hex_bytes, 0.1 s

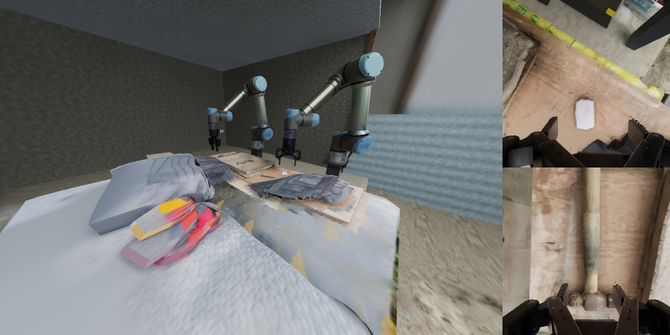R -304 280 1188, -1 100 -1, 75 0 -66, 60. L 225 295 849, 0 100 -1, 97 0 -25, 88. Camera 358, 0 35 94, 100 -1 0

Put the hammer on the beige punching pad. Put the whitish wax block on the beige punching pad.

7EC7FC8217FE8147FE51C8057F68337F380A7FF000
